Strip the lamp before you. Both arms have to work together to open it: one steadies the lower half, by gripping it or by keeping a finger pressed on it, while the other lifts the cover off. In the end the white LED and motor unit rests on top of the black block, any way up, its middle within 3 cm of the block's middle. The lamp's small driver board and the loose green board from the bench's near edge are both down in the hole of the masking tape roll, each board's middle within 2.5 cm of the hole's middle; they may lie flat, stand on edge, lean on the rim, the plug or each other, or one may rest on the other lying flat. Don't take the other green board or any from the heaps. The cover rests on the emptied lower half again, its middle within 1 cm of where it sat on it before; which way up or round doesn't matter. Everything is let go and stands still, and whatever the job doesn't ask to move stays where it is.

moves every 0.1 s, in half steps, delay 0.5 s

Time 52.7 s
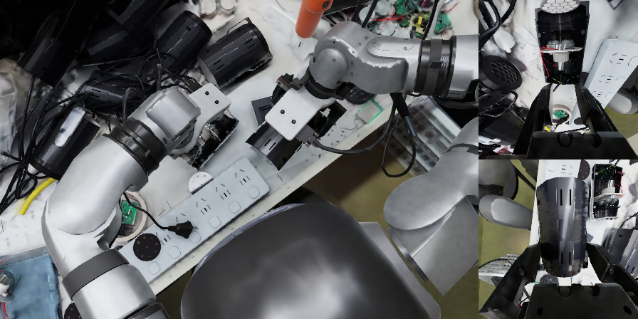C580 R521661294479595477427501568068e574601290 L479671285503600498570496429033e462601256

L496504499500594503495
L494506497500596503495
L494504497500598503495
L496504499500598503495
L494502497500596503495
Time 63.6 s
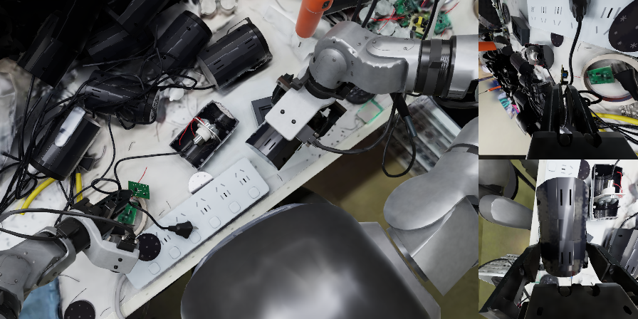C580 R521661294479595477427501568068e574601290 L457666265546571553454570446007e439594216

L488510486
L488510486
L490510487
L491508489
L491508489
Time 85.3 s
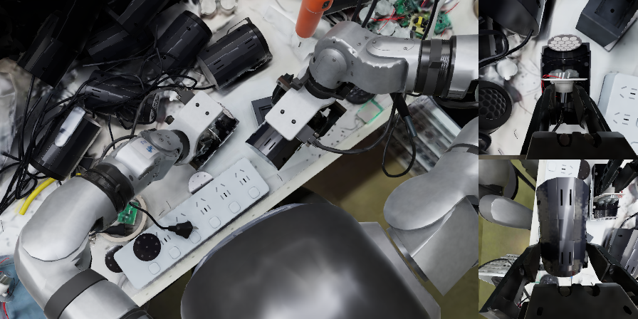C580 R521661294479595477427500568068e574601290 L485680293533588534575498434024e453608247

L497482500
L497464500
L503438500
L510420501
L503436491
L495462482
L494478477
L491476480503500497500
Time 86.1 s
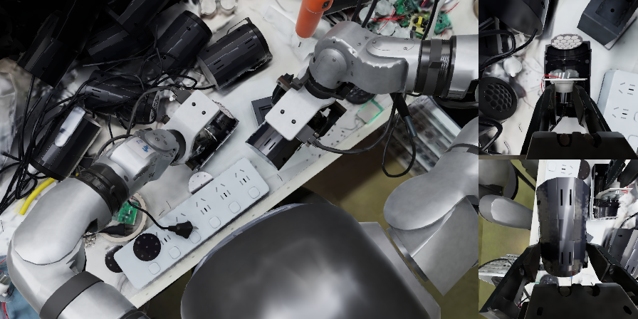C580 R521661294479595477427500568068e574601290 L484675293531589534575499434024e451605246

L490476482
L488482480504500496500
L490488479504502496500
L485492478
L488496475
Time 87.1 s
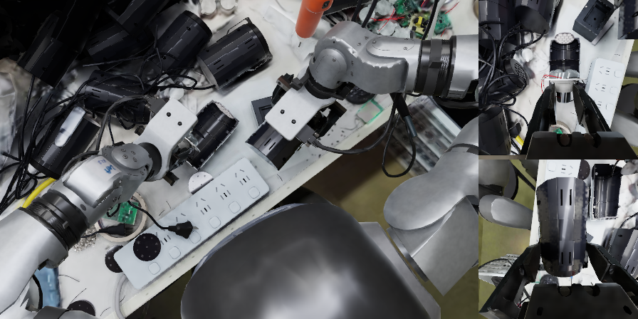C580 R521661294479595477427500568068e574601290 L477664284532588536576498435024e444596236

L494498486
L493498485
L495498485
L495498485
L496498487501502496500
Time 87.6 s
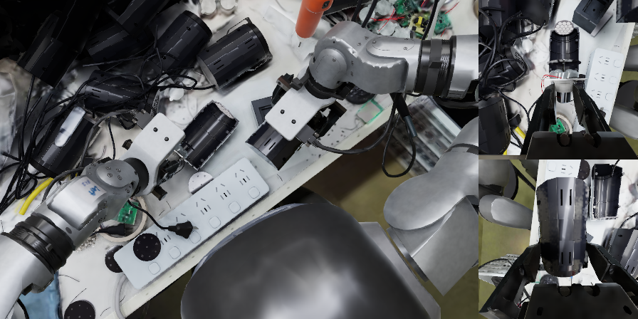C580 R521661294479595477427500568068e574601290 L473664280533587537576499435024e441595230

L497500489
L498500490
L497498492
L498498490
L498500490
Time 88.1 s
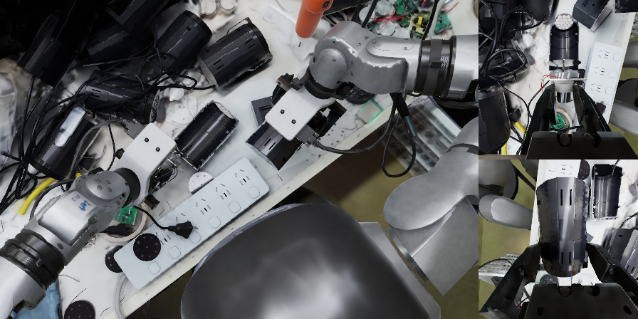C580 R521661294479595477427500568068e574601290 L471663277534586538576499435024e440594226

L500500492
L498500493
L500498492
L500498492
L500500492
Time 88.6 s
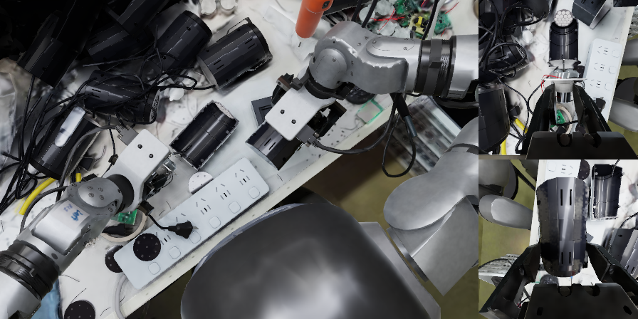C580 R521661294479595477427500568068e574601290 L469663275535586538576498435024e440594224

L498500493
L498500493503500497500
L498500490
L501498493
L504498496
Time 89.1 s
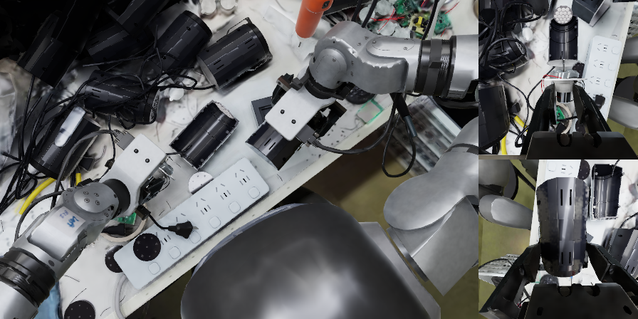C580 R521661294479595477427500568068e574601290 L468663274535586538576498435024e440594222

L504500499
hold
hold
hold
hold
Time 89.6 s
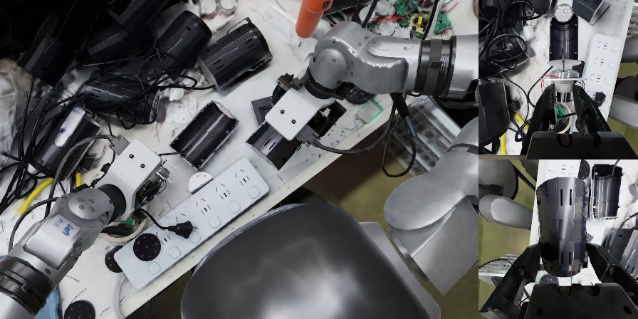C580 R521661294479595477427500568068e572602290 L467663272535585539576498435024e440594220

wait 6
R470504505499498501490
R441506509
R439506514499500501490
R445508516
R439510517499502499490
R439508514
R439508517499500499490
R439506517
R439506517500500500490
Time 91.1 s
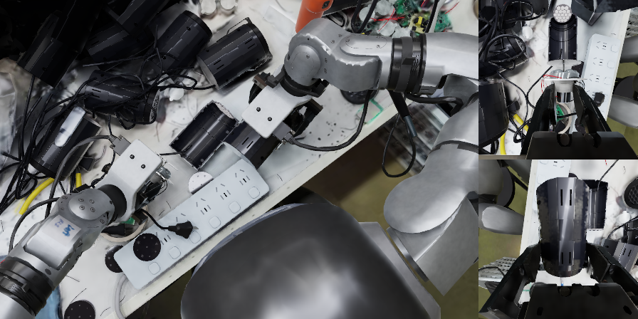C580 R508661295477594475426500567068e563607294 L467663272536585539576498435024e440594220

R455512512
R463516506501498501490
R469516503
R477508506
R482508502
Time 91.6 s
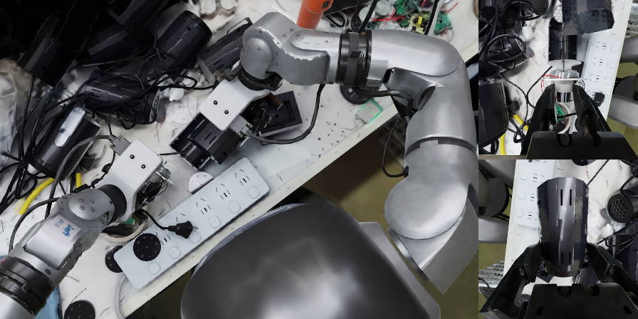C580 R495663297477593473426501568068e552612296 L467663272536585539576498435024e440594220

R486508500
R487508499
R490508499
R491508497
R491508494
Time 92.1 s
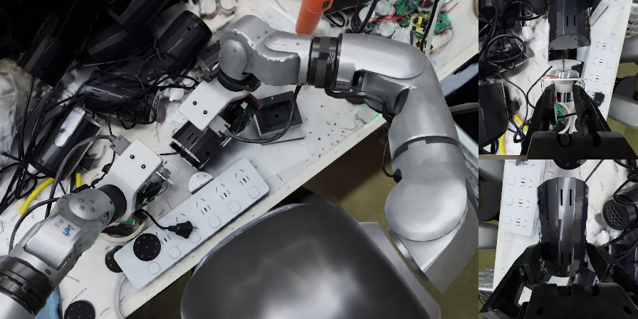C580 R491667297477593472426502568068e546614295 L467663272536585539576498435024e440594220

R493508496
R493508496
R494504497
R493502499
R494498500
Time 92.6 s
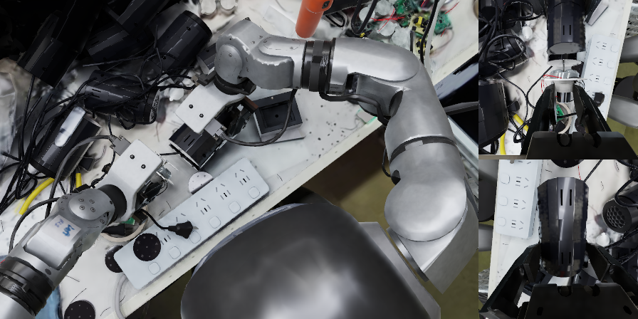C580 R489669296477593473426501567068e544615295 L467663272536585539576498435024e440594220

R496498499
R496498499
R494498500
R494498500
R497498500
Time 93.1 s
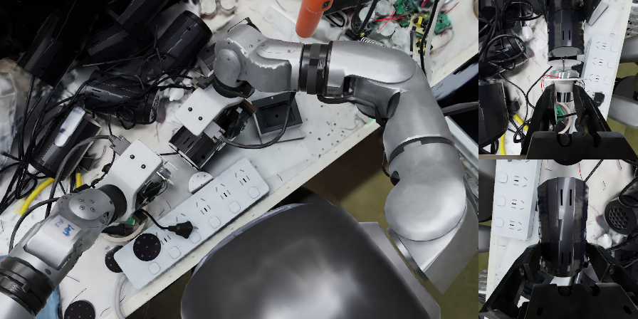C580 R489670296477593472426502568068e544615295 L467663272536585539576498435024e440594220

R496496499
R496496499
R496498499
R496498501
R497498500
R497498500
R497498500
R497498500
R496498501
R496498501
R496498501
R496496499
R496496499
R496496499
R497498500
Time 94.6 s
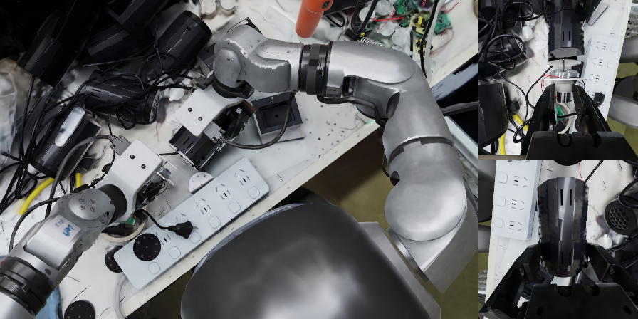C580 R489670296477593473426501568068e544616295 L467663272536585539576498435024e440594220

R496498501
R496498501
R496498501
R497496500
R497496500
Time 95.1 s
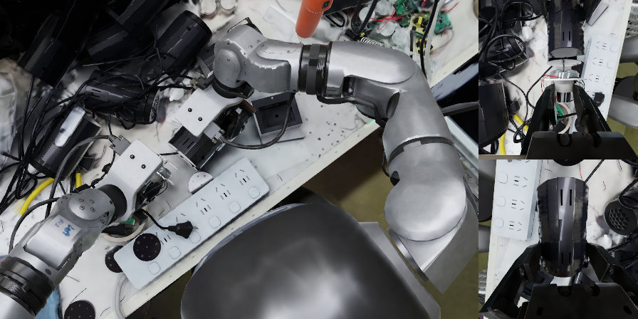C580 R489670296477593473426501567068e544616295 L467663272536585539576498435024e440594220

R496496499
hold
R497498503
R496506504
R494512506
R494510506
R497510503
R497510503
R497510500
R500512500
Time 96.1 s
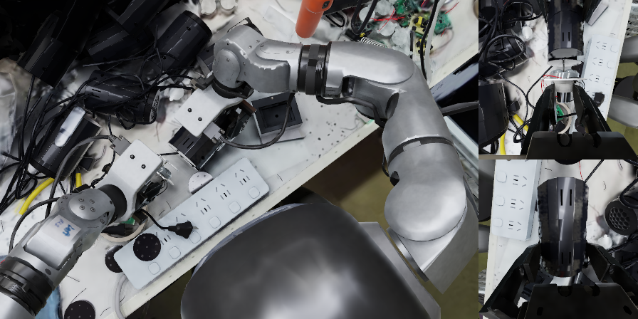C580 R488671296477593473426501567068e543616294 L467663272536585539576498435024e440594220

R500512500
R501514499
R501510499
R501506499
hold
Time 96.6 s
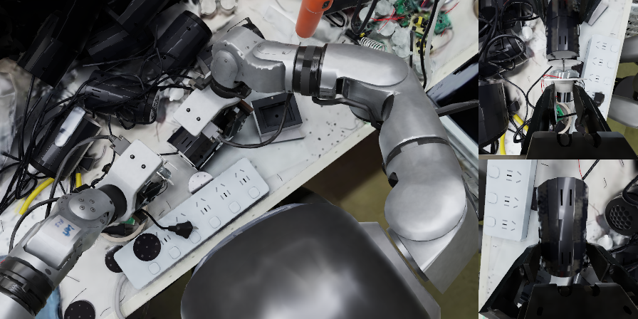C580 R488673297476593473426500567068e542617294 L467663272536585539576498435024e440594220

hold
hold
hold
hold
hold
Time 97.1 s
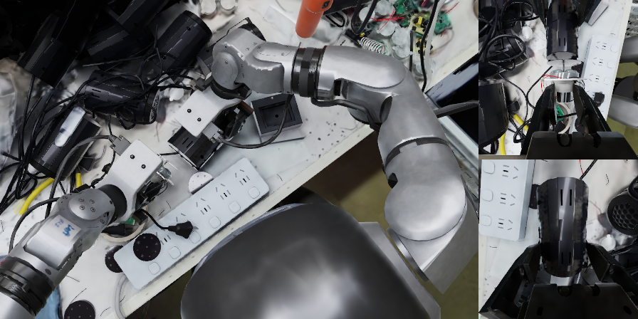C580 R488675297476593473426500567068e542617294 L467663272536585539576498435024e440594220

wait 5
R500500500500500500514
R500500500500500500513
R500500500500500500511
hold
hold
hold
hold
R500490500
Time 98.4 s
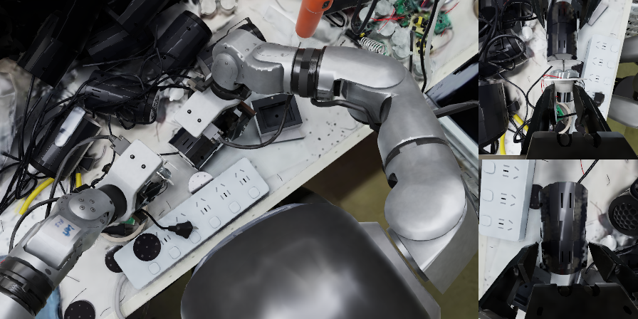C580 R488675297477593473426501567079e542617293 L467663272536585539576498435025e440594220

R499480501
R496470501
R494464506
R496460504
R497460503
R499458504
R497458503
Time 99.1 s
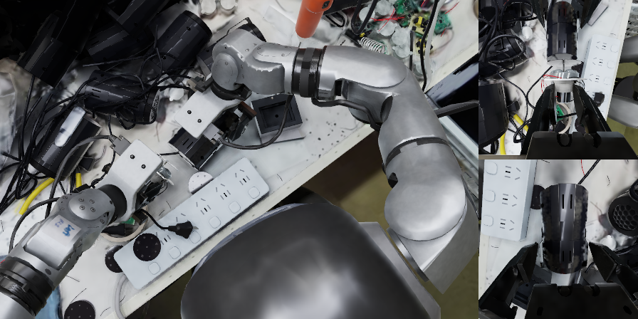C580 R488673297477594474425500566079e542616294 L467663272536585539576498435025e440594220

R499458501494506506500
R497458500493512510500
R496466499494512509500
R496478496492520514500
R496482496490530521500
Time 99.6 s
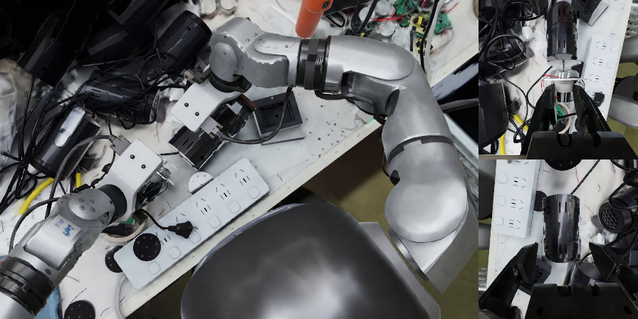C580 R488666298477594474425500567079e544614295 L467663272536585539576498435025e440594220

R501480499488536524500
R501474499488538527500
R504476501490528521500 L510494504499504501500
R506476503495518517500 L519490510499506501500
R509478506497512511500 L524484515499508501500
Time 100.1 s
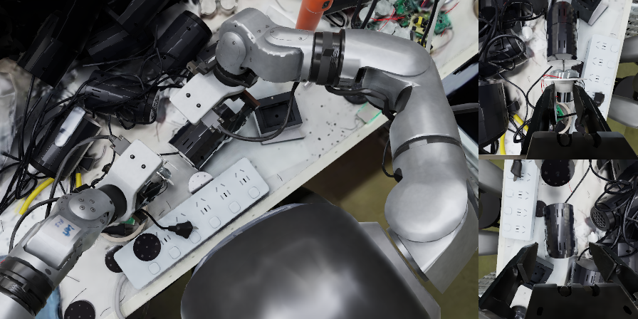C580 R489661297467590473434499575079e548613296 L467663272536585539576498435025e440594220

R513482504497512509500 L526484517499506501500
R513484504497512509500 L523482517499506501500
R513484504496512510500 L524482515499506501500
R511484503496510510500 L520484517499506501500
R516482504497508509500 L523486517499506501500
